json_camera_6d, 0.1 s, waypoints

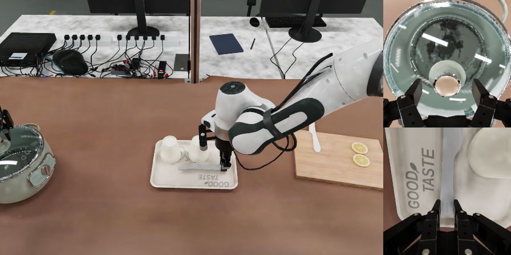R 115 137 1058, 1 71 70, -3 -70 71, 24. L -610 41 915, -1 71 70, 93 -25 27, 74. Camera 874, 0 -71 -71
{"right": {"position": [0.115, 0.137, 1.058], "rotation": [-1.000, 0.021, -0.014, -0.025, -0.704, 0.710], "gripper": 0.024}, "left": {"position": [-0.610, 0.041, 0.915], "rotation": [-0.364, -0.657, 0.660, 0.931, -0.249, 0.266], "gripper": 0.074}}

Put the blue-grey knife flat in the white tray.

{"right": {"position": [0.116, 0.136, 1.055], "rotation": [-1.000, 0.017, -0.014, -0.022, -0.707, 0.707], "gripper": 0.000}, "left": {"position": [-0.609, 0.043, 0.916], "rotation": [-0.360, -0.659, 0.660, 0.933, -0.256, 0.254], "gripper": 0.074}}
